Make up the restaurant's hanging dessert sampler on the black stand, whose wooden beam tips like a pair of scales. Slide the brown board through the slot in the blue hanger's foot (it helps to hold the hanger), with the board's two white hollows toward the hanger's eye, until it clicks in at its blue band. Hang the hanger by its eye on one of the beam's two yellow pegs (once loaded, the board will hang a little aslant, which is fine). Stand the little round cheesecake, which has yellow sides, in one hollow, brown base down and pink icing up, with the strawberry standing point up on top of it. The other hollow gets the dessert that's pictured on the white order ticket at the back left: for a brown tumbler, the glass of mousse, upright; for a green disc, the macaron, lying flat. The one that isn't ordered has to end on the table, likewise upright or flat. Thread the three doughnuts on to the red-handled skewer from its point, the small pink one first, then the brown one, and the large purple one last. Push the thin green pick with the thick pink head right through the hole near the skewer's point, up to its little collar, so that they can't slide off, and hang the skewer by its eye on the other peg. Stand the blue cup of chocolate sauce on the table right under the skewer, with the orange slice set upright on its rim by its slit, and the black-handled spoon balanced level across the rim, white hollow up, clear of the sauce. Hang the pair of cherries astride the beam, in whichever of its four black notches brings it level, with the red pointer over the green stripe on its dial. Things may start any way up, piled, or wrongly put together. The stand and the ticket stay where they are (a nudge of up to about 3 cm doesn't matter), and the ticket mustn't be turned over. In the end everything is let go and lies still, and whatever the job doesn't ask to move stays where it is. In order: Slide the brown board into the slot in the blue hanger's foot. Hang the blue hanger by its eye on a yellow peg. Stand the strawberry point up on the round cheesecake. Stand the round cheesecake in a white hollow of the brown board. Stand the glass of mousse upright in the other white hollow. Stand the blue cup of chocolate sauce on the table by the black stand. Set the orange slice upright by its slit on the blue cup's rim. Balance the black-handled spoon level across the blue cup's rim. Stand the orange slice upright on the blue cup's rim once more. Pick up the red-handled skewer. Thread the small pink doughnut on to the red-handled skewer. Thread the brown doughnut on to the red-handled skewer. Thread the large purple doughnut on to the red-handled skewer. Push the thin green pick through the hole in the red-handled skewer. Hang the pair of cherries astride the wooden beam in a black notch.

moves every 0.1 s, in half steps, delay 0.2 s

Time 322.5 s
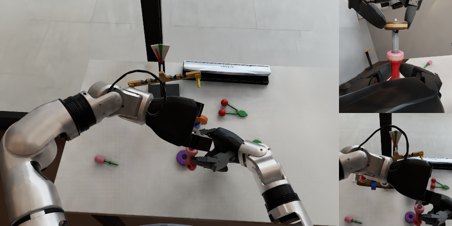C560 R510657313410490458457524587015e556641266 L511636317534593515575483436032e446602296

L500522493
L499520490
L501522491
L499522490
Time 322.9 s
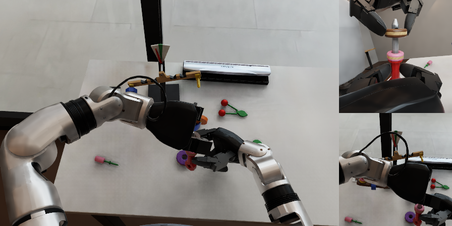C560 R510657313410490458456524587015e556641266 L511639316534593515575483436032e446603296

L498522492499502502490
L498520492
L499514495
L499508497
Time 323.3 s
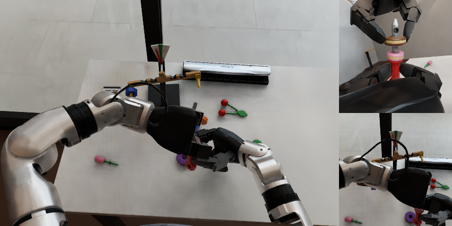C560 R510657313410490458456524587015e556641266 L511641315534593514575483436032e446605296

L499506497
L499506497
L498506496
L498506496
L498506496
L498506496
L498506496
L499504497
L499504497
L499504497
L499504497
L499504497
L498504499
L499504497
L499504497
L499504497
hold
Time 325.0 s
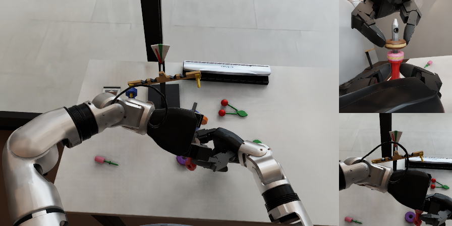C560 R510657313410490458456524587015e556641266 L511643315533593514574483435032e446606296

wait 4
L500500500500502500521
L500500500500500500521
L500500500500500500518
L500500500500500500512
L499498502500500500509
L499498502500500500507
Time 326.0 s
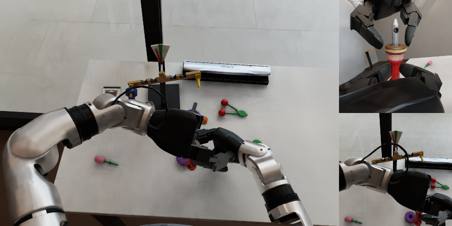C560 R510657313410490458456524587015e556641266 L511643315533593514574483435039e446606296

L499500502500500500506
L499500502500500500506
L499498502500500500506
L500500500500500500505
L500500500500500500505
L499498502500498500505
L499498502500498500505
L501498503500498500505
L501498503500500500505
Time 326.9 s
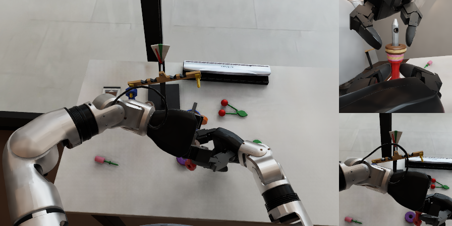C560 R510656313410490458456524587014e556641266 L511643315533593514574483435043e446606296

L501498503500500500505
L502498501500500500505
R517490491 L501498503500500500505
R532480484 L501498503500500500505
R550468474 L501498503500500500505
R560460468 L498498503502498501505
